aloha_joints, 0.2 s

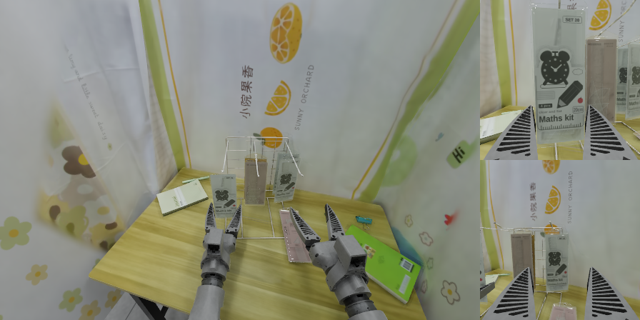R joints -99 -14 -5 -124 5 17 -6, 449 -189 201, 99 11 0, 11 -99 0, 104. L joints 74 6 23 -90 5 -26 21, 530 79 117, 100 -8 3, -8 -100 0, 96. Base. Camera 50 28 673, 82 0 -58, 0 -100 0
[1.284, 0.105, 0.402, -1.574, 0.085, -0.449, 0.362, 0.80, -1.733, -0.244, -0.087, -2.164, 0.090, 0.293, -0.102, 0.87, 0.000, 0.000, 0.000]

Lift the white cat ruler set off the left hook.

[1.311, 0.111, 0.404, -1.607, 0.092, -0.442, 0.367, 0.77, -1.733, -0.244, -0.087, -2.164, 0.090, 0.293, -0.102, 0.88, 0.000, 0.000, -0.001]
